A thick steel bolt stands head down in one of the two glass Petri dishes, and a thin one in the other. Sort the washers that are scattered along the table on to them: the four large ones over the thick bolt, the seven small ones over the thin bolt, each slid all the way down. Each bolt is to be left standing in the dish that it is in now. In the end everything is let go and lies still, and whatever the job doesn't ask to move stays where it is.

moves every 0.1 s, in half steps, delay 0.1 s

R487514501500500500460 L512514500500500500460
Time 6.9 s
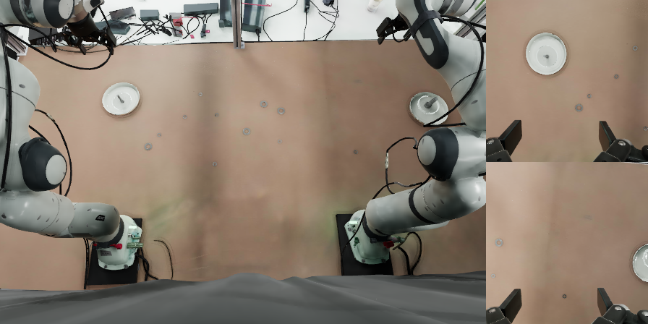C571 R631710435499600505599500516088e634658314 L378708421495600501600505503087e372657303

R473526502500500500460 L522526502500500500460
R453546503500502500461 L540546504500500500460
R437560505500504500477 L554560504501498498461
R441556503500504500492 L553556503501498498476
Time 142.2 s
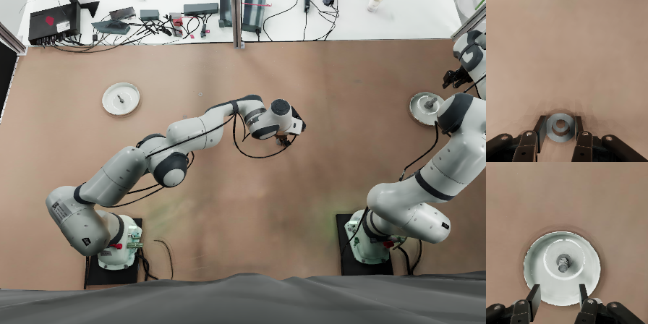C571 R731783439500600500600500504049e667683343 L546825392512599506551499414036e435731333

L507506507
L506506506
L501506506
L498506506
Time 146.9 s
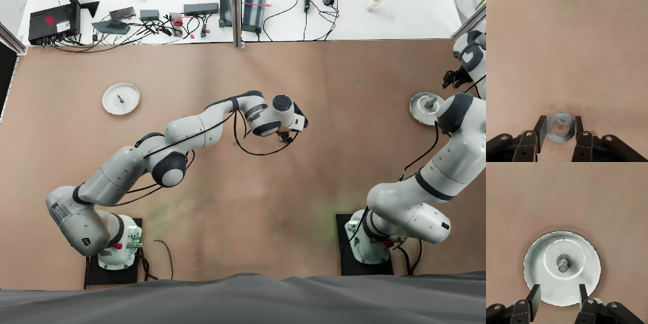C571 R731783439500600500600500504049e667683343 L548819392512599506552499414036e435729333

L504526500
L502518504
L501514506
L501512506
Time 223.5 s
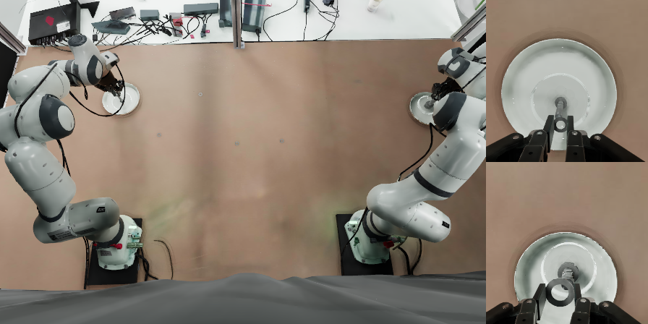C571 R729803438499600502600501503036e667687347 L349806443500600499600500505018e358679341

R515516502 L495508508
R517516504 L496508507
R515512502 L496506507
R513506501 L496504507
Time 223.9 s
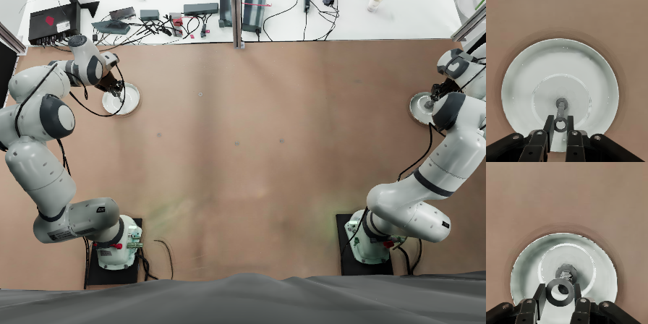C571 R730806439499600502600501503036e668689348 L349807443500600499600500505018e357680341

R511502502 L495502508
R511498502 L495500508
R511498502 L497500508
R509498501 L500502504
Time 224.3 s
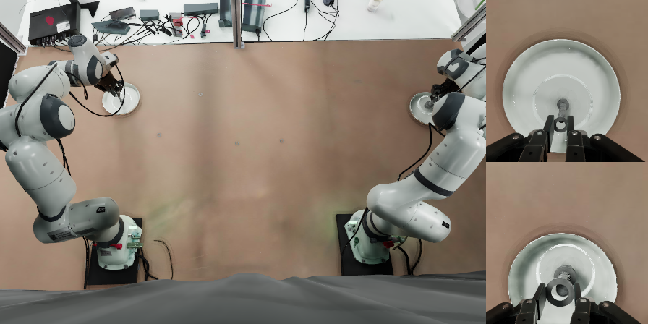C571 R730806439499600502600501503036e668690348 L348807444500600499600500505018e357680341

R507498500 L502502504
R504500500
hold
hold
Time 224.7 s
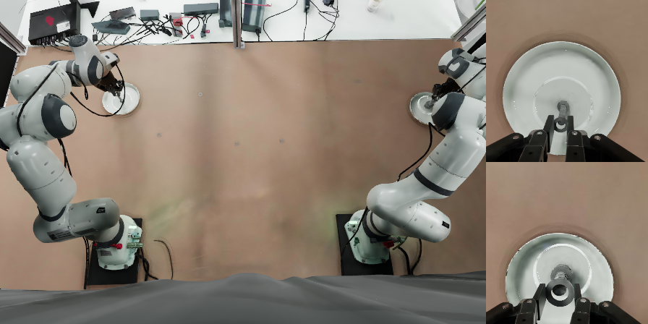C571 R731806439499600501600501503036e668691349 L349807444499600500600501504018e358680342

hold
hold
hold
hold
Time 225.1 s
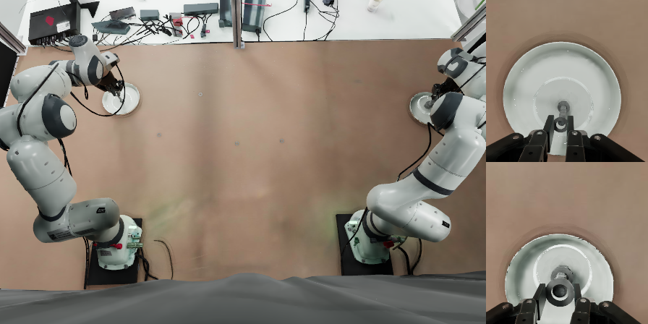C571 R731806439500600500600500504036e668691349 L349807444499600500600501504018e358680342

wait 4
R498502496 L500506500
R498504496 L501512503
R496506495 L500516504
R496508495 L500514504
R496512495 L500510504
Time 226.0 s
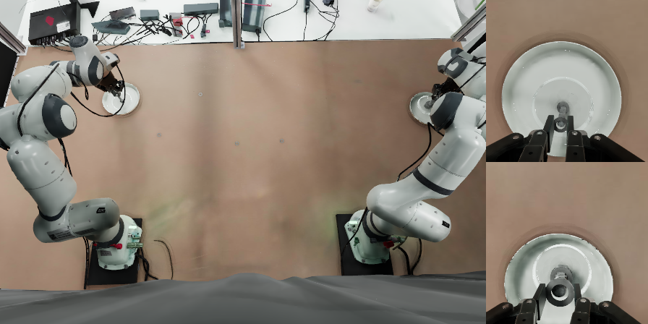C571 R731806439500600500600500504036e668691349 L349808444499600500600501504018e358681342

R496514495 L500504504
R496516495
R498514496
R498510496
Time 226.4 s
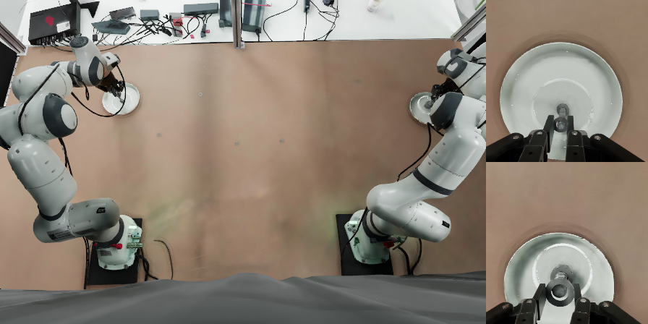C571 R731808439499600499600501504036e668692350 L349809445499600500600501504018e358681343

R498508499
R498506499
R498506499
R498506499
R500504500
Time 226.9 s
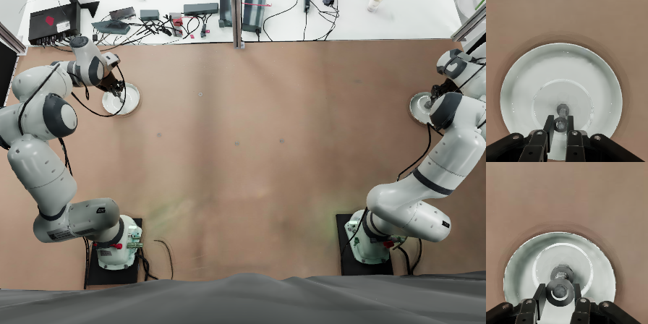C571 R731808439499600499600501504036e668692350 L349809445499600500600501504018e358681343

hold
hold
hold
hold
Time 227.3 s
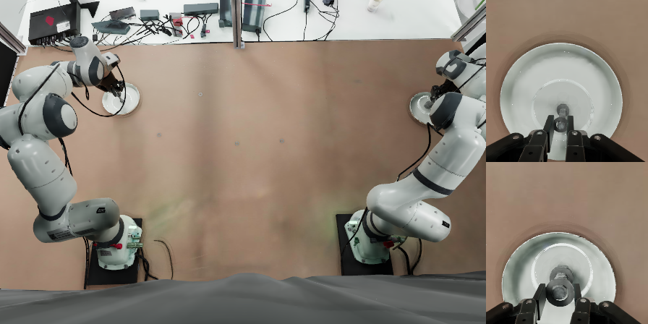C571 R731809439500600500600500503036e668692350 L349809445499600500600501504018e358681343

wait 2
R499502502 L499504497
R499508502 L500510496
R499514502 L500518496
R499520502 L500522496
R501526503 L499526497
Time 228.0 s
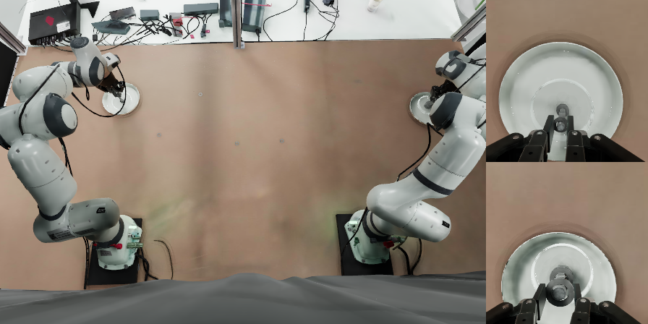C571 R731810438500600500600500503036e668692350 L349811445500600500600501504018e358682343

R501532503 L499528497
R501534503 L498528496
R501532503 L497526498
R502530504 L497524498
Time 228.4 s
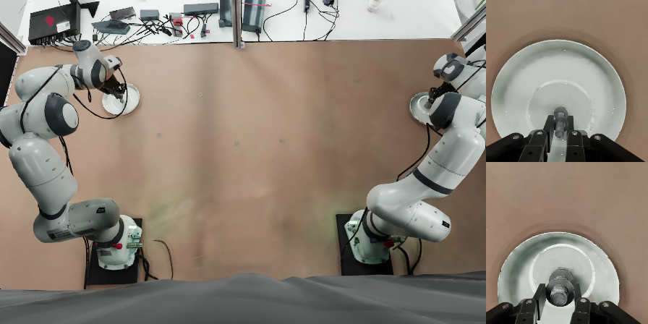C571 R731813438500600500600500503036e669693351 L349815445500600499600500504018e357684345

R502526504 L494522498
R502522504 L494518498
R501518506 L494514498
R501512506500498500514 L496508500501502503514
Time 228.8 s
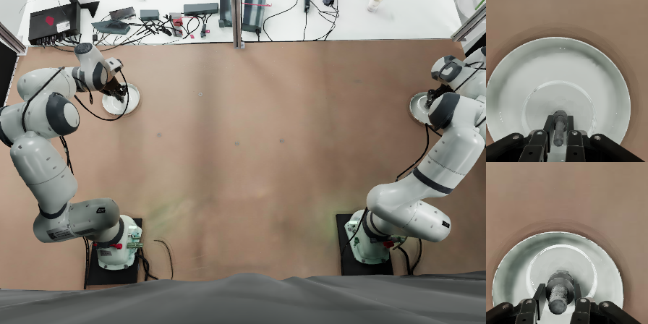C571 R731816438500600500600500503036e669695351 L349818444500600499600500504018e357685346

R501508506500498500512 L496502500501502503513
R503506507500498500512 L496500500501502503513
R503504507500498500508 L494498501501502503506
R504500505 L494480501
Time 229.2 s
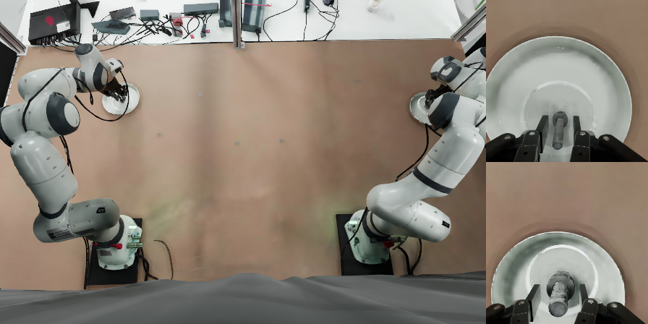C571 R731817438500600500600500503049e669695351 L349818444500600499600500504031e357685346

R504496505 L496464500
R504488505 L494436498501502503516
R504482505 L495410492499502502516
R504482505 L497412486499502502516
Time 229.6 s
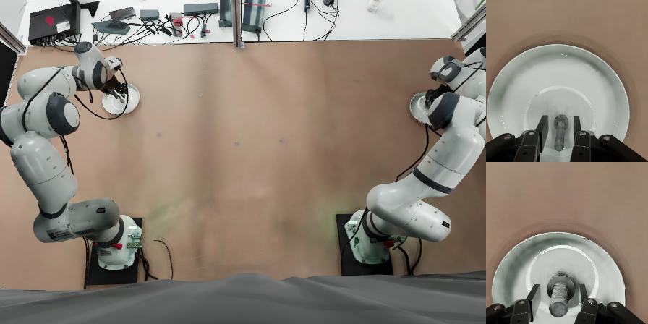C571 R731817438500600500600500503049e669695351 L349815447500600501600500504038e357685346

R503476502 L516404482
R503472499 L535406482
R501470498 L546416480
R499466494 L568442482
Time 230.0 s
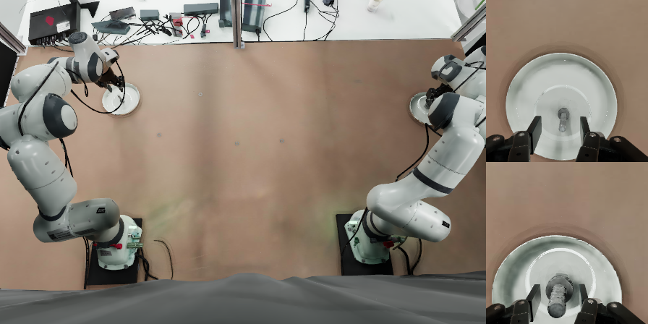C571 R731815440501600501600499503049e669695351 L350803448499600502600501503048e359680342

R497462493 L586466484
R498460492 L597486486495496497500
R498458492496500502539 L603500487495496497483
R498456492496500502539 L602506489496496500483
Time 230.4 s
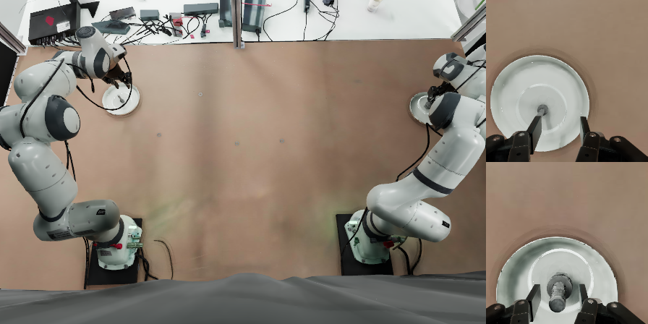C571 R731812440501600502600499503049e669693351 L361799449499600502600501502048e363678340

R499456490496500502539 L595510492496496500483
R499454490497500501526 L593516495
R499452490496500500514 L591520499
R500452488 L589522505
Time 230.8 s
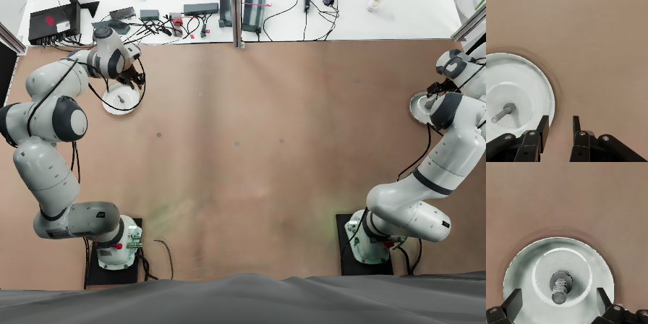C571 R731806441500600502600500503088e668691349 L378800448499600501600501503031e368679342

R499452487 L589522509
R501450487 L590520512
R501450487 L588520514
R501450487 L590520512
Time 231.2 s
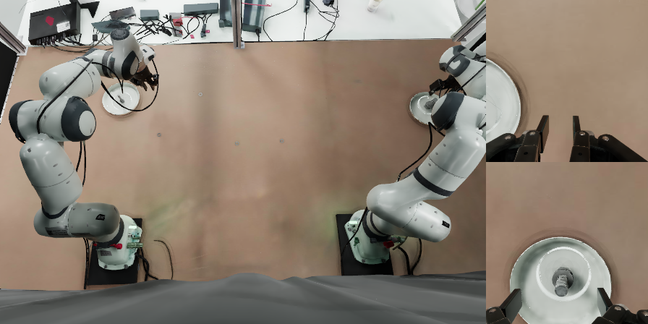C571 R731801441500600502600500503088e667689348 L393803450500600501600500503031e373682344

R503452488 L590520512
R504452486 L588520511
R504454486 L588518511
R504456486494500498500 L588518514
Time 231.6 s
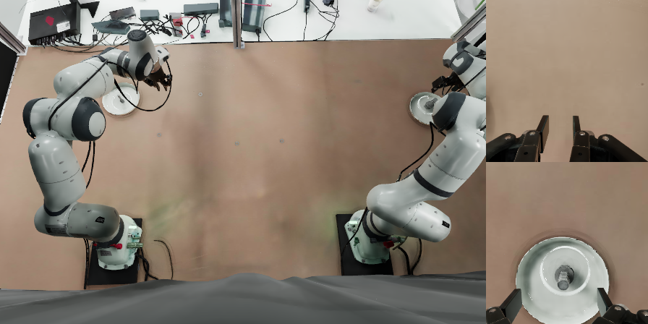C571 R730796441499600503600501504088e667687346 L407807451500600501600500503031e378686347

R505458484494500498500 L588518514
R507460485494500498500 L588520514
R507462485494500498500 L590520515
R507462485494500498500 L588520514
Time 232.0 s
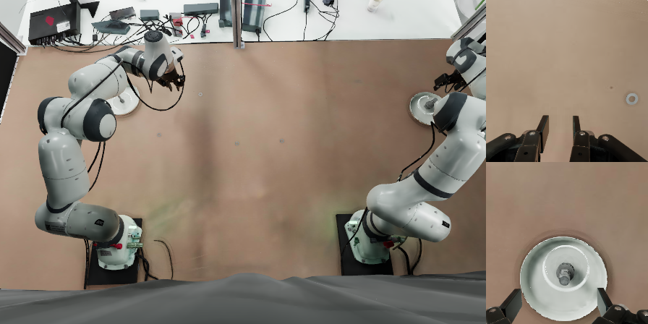C571 R730792441499600503600501504088e666685345 L421809452500600501600500503031e384691350

R506464487494500498500 L587522515
R506464487494500498500 L587526515
R507468485494500498500 L582526517
R507474485495500497500 L557520515
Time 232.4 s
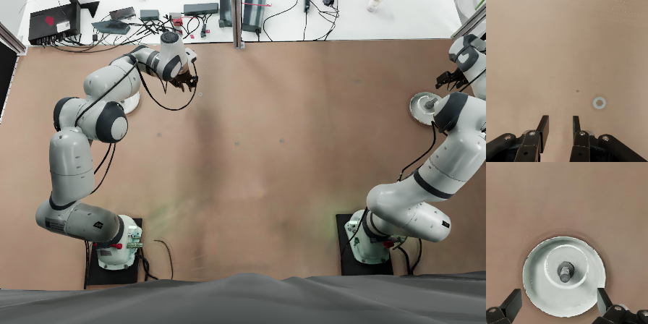C571 R730789441499600503600501504088e666685345 L434812454500600501600500503031e389697353

R507476485495500497500 L545522515
R505476484494500498500 L535522513
R505478484492500497500 L529522511
R505478484492500497500 L527520510
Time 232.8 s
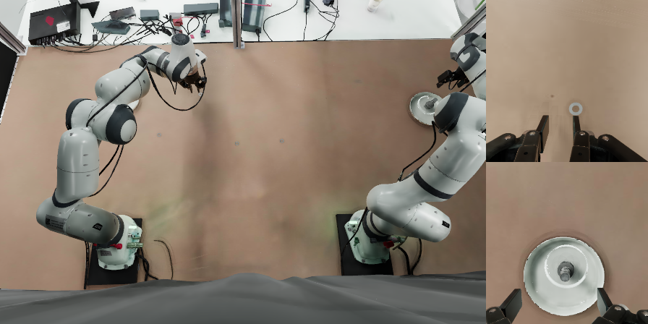C571 R730787441499600503600501504088e666684345 L442816455500600500600500503031e394703355

R507478485493500496500 L523518508
R507480485495500497500 L515510507
R508480484493500496500 L507510504
R506482483493500496500 L501510503
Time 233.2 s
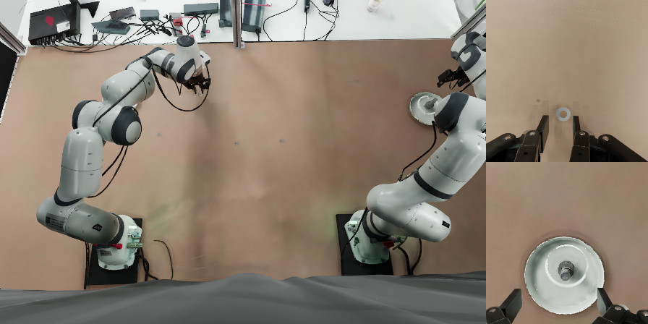C571 R730786441499600503600501504088e665684344 L446820456500600500600500503031e396707356

R506482483492500497500 L498512503
R506480483492500497500 L499514502
R506480483492500497500 L501516503
R508480484493500496500 L501512503
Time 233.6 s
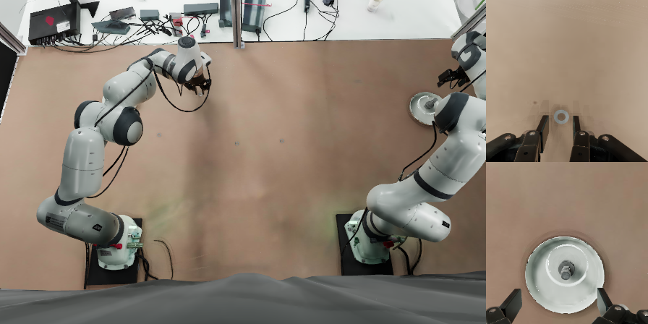C571 R730785441498600503600501504088e665684344 L446822455500600500600500503031e396709356

R508482484493500496500 L500506504
R508484484493500496500 L498502506
R508486484493500496500 L497498505
R508486484493500496500 L497496505
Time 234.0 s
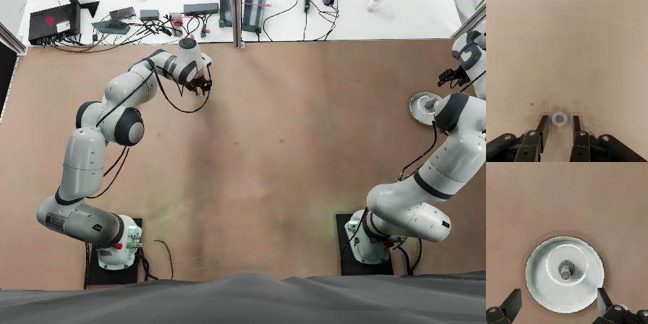C571 R730785441498600503600501504088e665683344 L447823456500600500600500503031e396710357

R507486485495500497500 L496496502
R504490490
R500494496
hold
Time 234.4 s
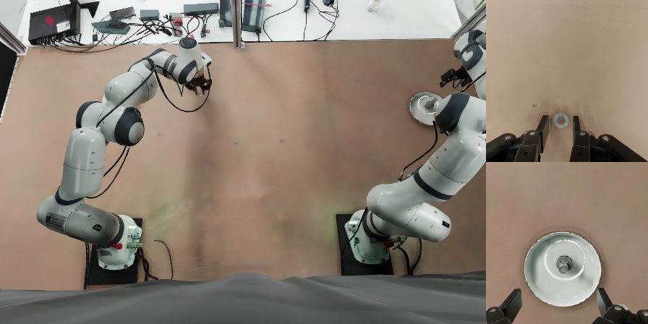C571 R731783439499600501600501504088e665683344 L446823456499600500600501504031e396710357

hold
R499504502
R500504500
R502504501
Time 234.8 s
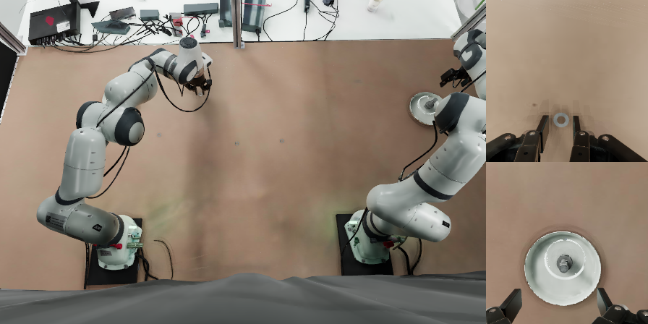C571 R731783439500600500600500504088e665683344 L446823456499600500600501504031e396710357

R502504501
R502504501
R500504500
R500504500
R500504500
R500504500
R500504500
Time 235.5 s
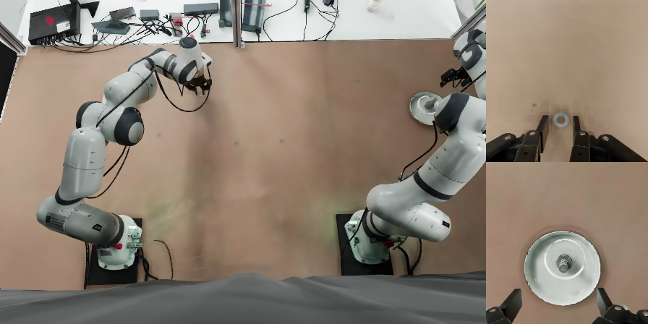C571 R731783439500600500600500504088e665683344 L446823456499600500600501504031e396710357

hold
hold
L500506500
L498512499501500498500
L498516499
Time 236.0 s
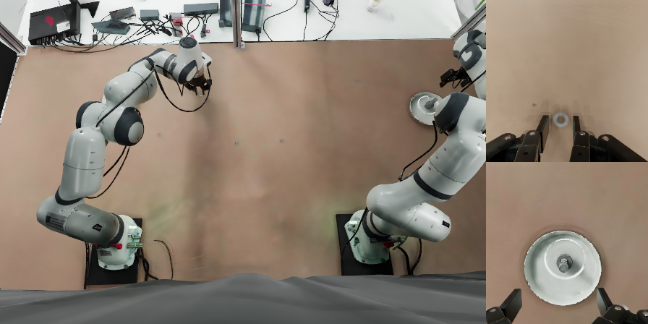C571 R731783439500600500600500504088e665683344 L446823456499600500600501504031e396711357

L500516500
L501514503
L502512504
L502510504
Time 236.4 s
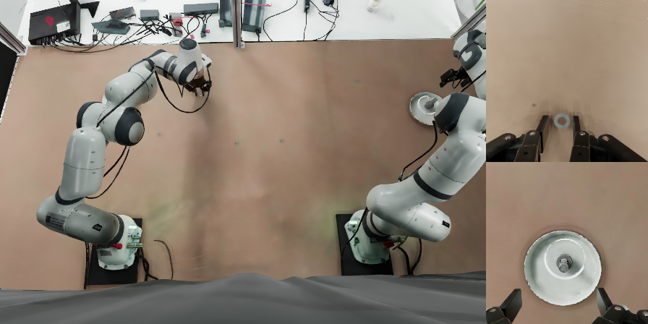C571 R731783439500600500600500504088e665683344 L446825455499600499600501504031e396711357

L502508504
L502506504
L502504504
L502504504
L502504504
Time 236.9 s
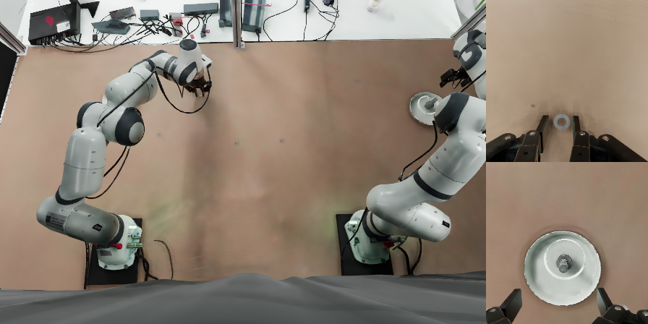C571 R731783439500600500600500504088e665683344 L446825455499600499600501504031e396712357

L501504503
L500504500
L498504499
L498504496
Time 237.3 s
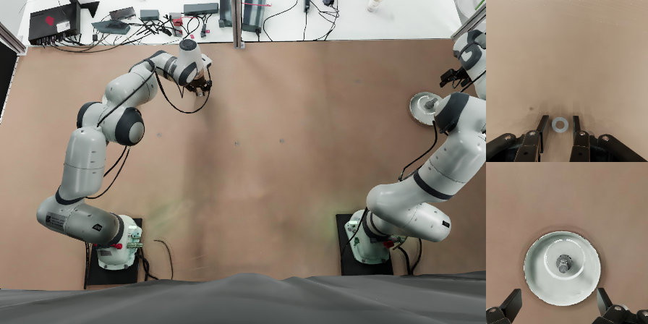C571 R731783439500600500600500504088e665683344 L446825456500600500600500504031e396712357

L498504496
L498504496
L498504496
L498504496
L498504496
L498502496500502500495
L498500496500502500495
L498500496500502500490
L499500494498502499494
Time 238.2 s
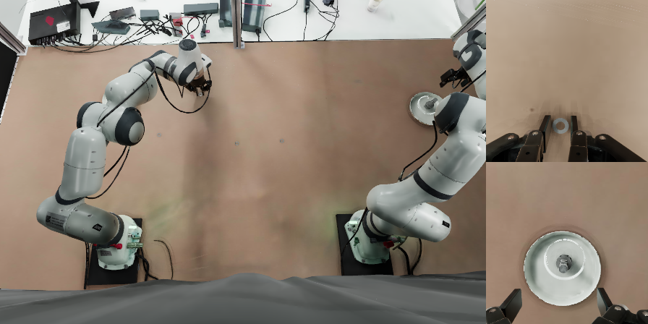C571 R731783439500600500600500504088e665683344 L446825457500600501600500504026e396712357

L499500494498502499474
L500498493497502501479
L501498491497502501481
L501498491497502501482
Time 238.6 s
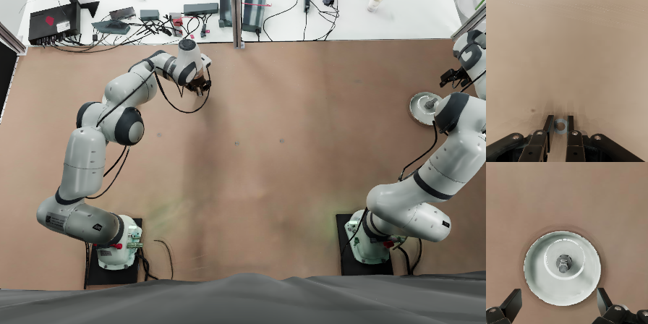C571 R731783439500600500600500504088e665683344 L446825457500600501600500505018e395711357

L501486491497502501482
L501474491497502501482
L485452490
L470428488
L443420485
L419418482
L411426476
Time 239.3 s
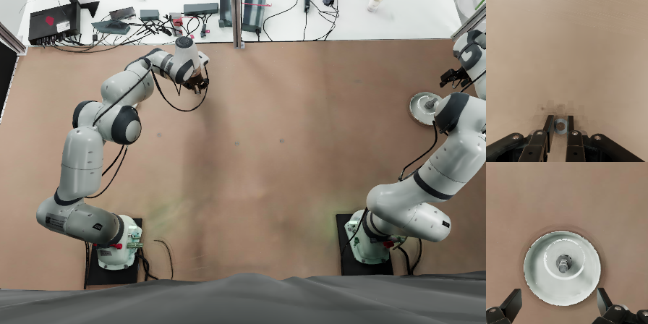C571 R731783439500600500600500504088e665683344 L442821457500600501600500505018e394708357

L405440470
L406450469
L409458468
L411460469
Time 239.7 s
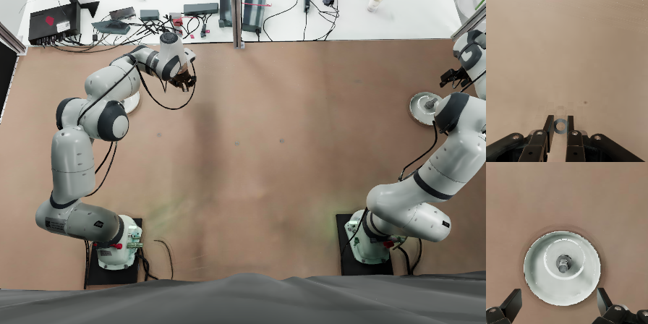C571 R731783439500600500600500504088e665683344 L427815456499600501600501505018e387699355

L410458471
L411458472
L411456472
L411456472
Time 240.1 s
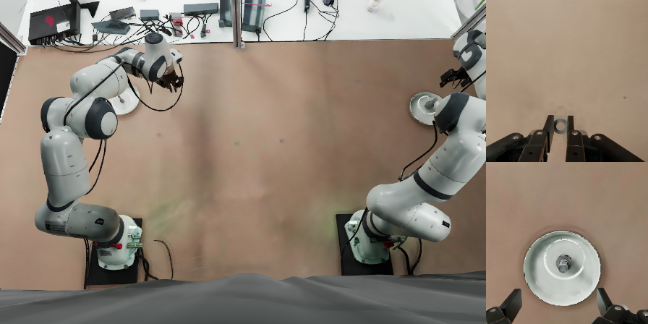C571 R731783439500600500600500504088e665683344 L413814454498600500600502505018e381693352

L415456474
L415456474
L414456476
L415458477
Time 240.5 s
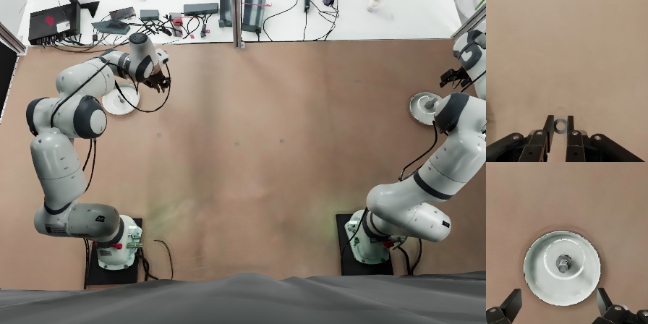C571 R731783439500600500600500504088e665683344 L398812452497600500600503504018e375688350

L414458476
L412458477
L414458478
L412456477
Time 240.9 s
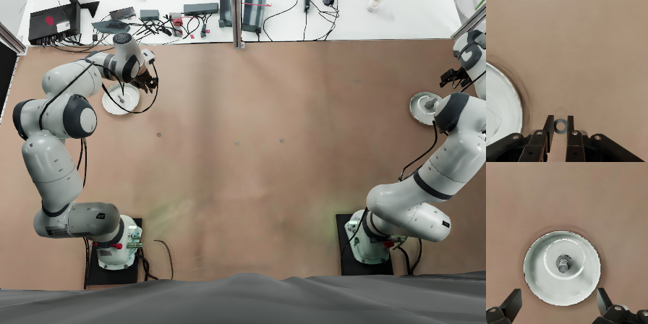C571 R731783439500600500600500504088e665683344 L383810450498600500600502504018e369684347

L411456479
L413456480
L412458482
L412460482
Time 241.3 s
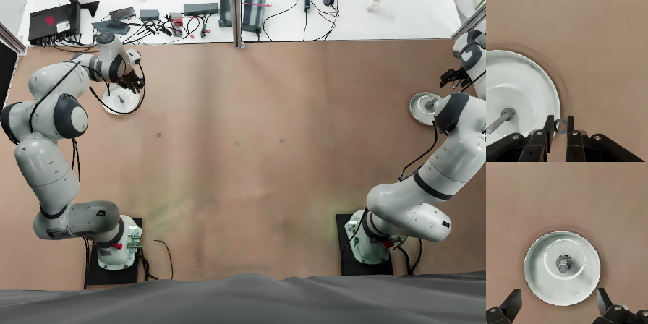C571 R731783439500600500600500504088e665683344 L370808448498600499600502504018e364682344

L416462482
L443466485
L454470487
L464474489
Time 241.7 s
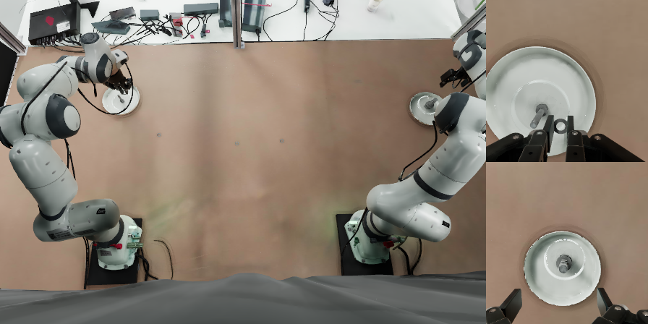C571 R731783439500600500600500504088e665683344 L357806446498600499600502504018e360681343

L466476490
L468476491
L472476492
L482474495
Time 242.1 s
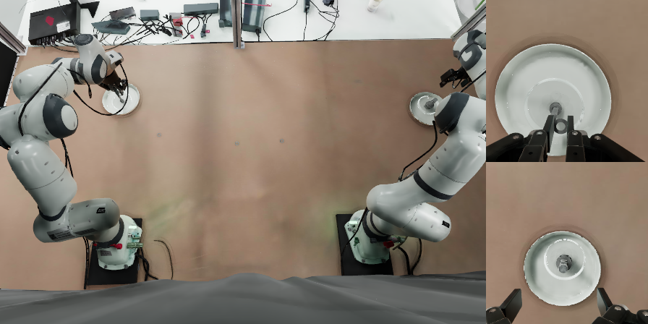C571 R731783439500600500600500504088e665683344 L352807445498600499600502504018e359681342

L489478495
L495484497
L495488497
L494492498
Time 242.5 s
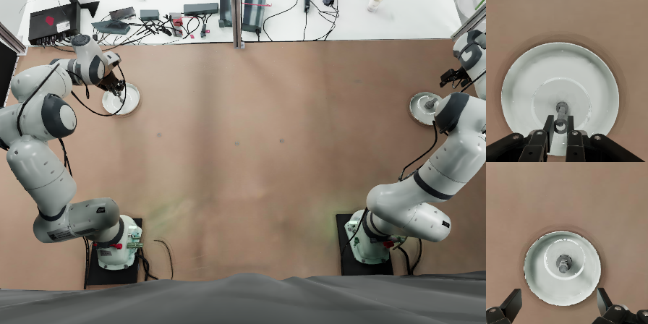C571 R731783439500600500600500504088e665683344 L349808445498600499600502504018e358681342

L493494500
L494490501
L497490501
L497490501
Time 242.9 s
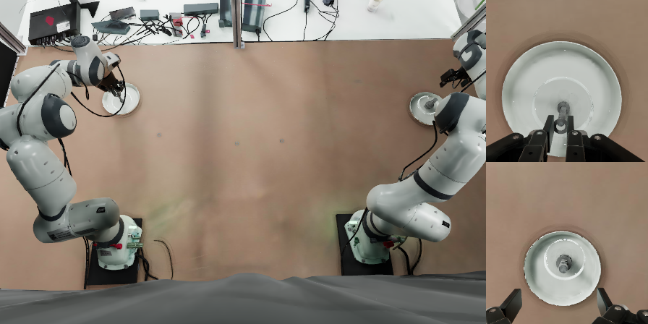C571 R731783439500600500600500504088e665683344 L349808444498600500600502504018e358681342

L497490501
L497490501
L497490501
L498490499
L502490501
